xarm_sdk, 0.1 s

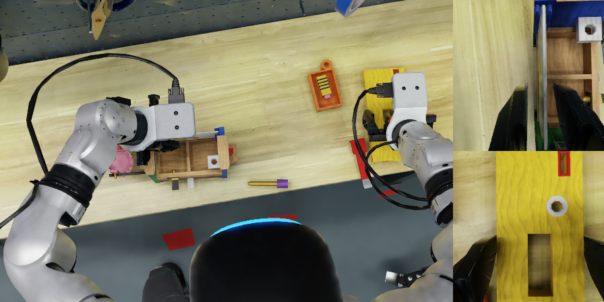R 307 -265 14, 51 -2 -86, -6 -100 -1, 70. L 292 89 90, 1 -51 -86, -100 3 -3, 22. Camera 103 32 1029, 17 -2 -99, -11 -99 0
right.set_servo_cartesian([306.7, -265.4, 13.7, -179.4, -30.8, -3.7])
right.set_gripper_position(726)
left.set_servo_cartesian([291.7, 89.1, 89.7, -178.1, -30.8, -92.8])
left.set_gripper_position(230)

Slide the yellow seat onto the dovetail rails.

right.set_gripper_position(303)
left.set_servo_cartesian([285.5, 83.5, 125.2, -170.1, -31.9, -95.5])
left.set_gripper_position(364)
